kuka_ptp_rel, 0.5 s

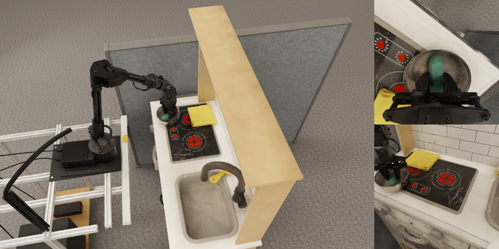R joints 31 12 29 1 46 -7, 254 152 27, 3 2 -100, -61 79 0, 22. Camera 229 -636 942, 8 62 -78, 99 -13 -1

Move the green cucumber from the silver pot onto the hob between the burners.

PTP_REL {A1 -0.14, A2 -6.08, A3 -5.41, A4 0.13, A5 12.55, A6 -0.10}
GRIP(10.4)
